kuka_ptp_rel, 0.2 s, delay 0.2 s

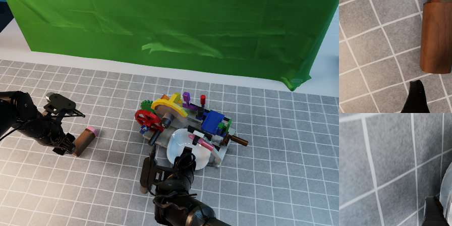R joints 52 117 -75 -54 45 13, 364 -7 28, 67 -8 -73, 73 -9 68, 21. L joints 8 98 -69 -6 57 32, 354 327 75, 15 -5 -99, -36 -93 0, 48. Camera 93 -7 661, 57 9 -82, 16 -99 0

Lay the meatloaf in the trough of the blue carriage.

R: PTP_REL {A1 -2.09, A2 -5.93, A3 0.45, A4 11.26, A5 2.64, A6 -12.08}
R: GRIP(21.0)
L: PTP_REL {A1 0.00, A2 -0.07, A3 0.00, A4 0.00, A5 0.08, A6 0.00}
L: GRIP(49.9)
